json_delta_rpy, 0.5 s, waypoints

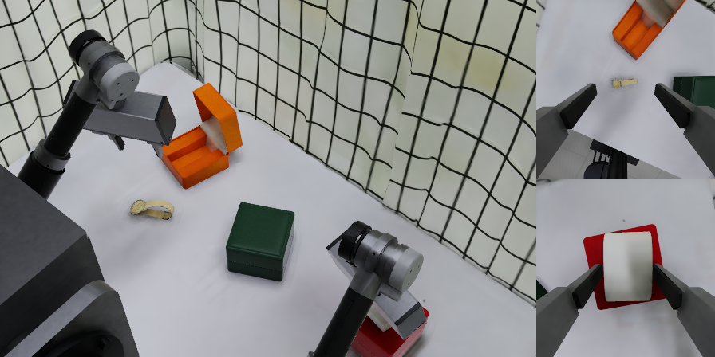R 474 -262 108, 33 -9 -94, -26 -97 0, 54. L 412 218 198, 23 11 -97, 43 -91 0, 64. Camera -55 -454 1092, 48 40 -78, 64 -77 0

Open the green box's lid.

{"right": {"position": {"x": -0.6, "y": -0.6, "z": 10.9}, "rotation": {"roll": -0.2, "pitch": -0.1, "yaw": -0.1}}}
